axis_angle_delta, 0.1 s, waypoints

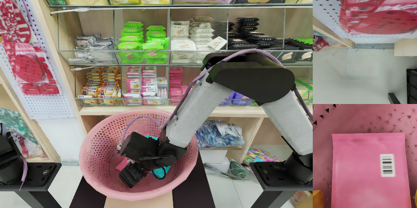R 82 83 -92, 34 50 -80, 83 -55 0, 75. L 271 571 307, 47 1 -88, 1 -100 -1, 94. Camera -246 -7 415, 83 0 -56, 0 -100 -1

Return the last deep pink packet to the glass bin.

right position: 0.0 0.0 0.0; rotation: 0.82 -0.57 0.02 0.9; gripper: 6.7
left position: 0.0 0.0 0.0
